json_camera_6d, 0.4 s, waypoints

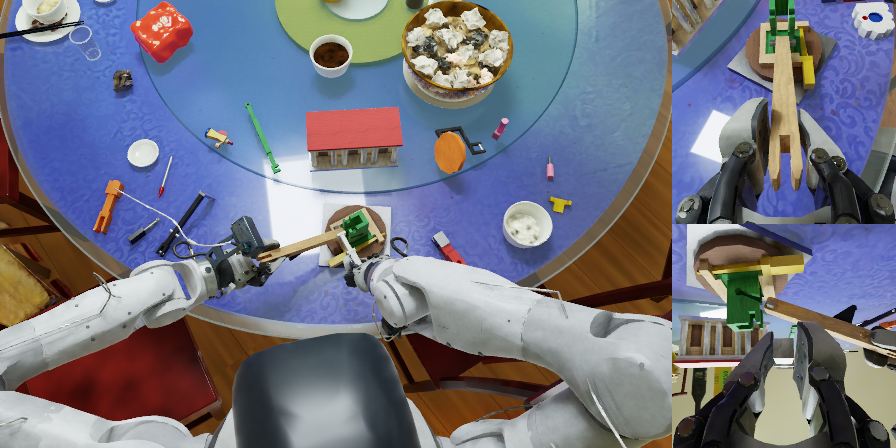R 42 80 1022, -30 -8 95, -88 42 -24, 15. L -112 60 1051, 81 -25 53, 47 82 -32, 20. Camera 1139, -1 -36 -93
{"right": {"position": [0.042, 0.080, 1.022], "rotation": [0.377, 0.906, 0.192, -0.878, 0.415, -0.238], "gripper": 0.015}, "left": {"position": [-0.112, 0.060, 1.051], "rotation": [0.358, -0.511, -0.781, 0.468, 0.822, -0.324], "gripper": 0.020}}

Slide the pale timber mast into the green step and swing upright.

{"right": {"position": [0.046, 0.082, 1.023], "rotation": [0.421, 0.887, 0.189, -0.872, 0.453, -0.184], "gripper": 0.000}, "left": {"position": [-0.112, 0.061, 1.052], "rotation": [0.358, -0.511, -0.781, 0.468, 0.822, -0.324], "gripper": 0.000}}
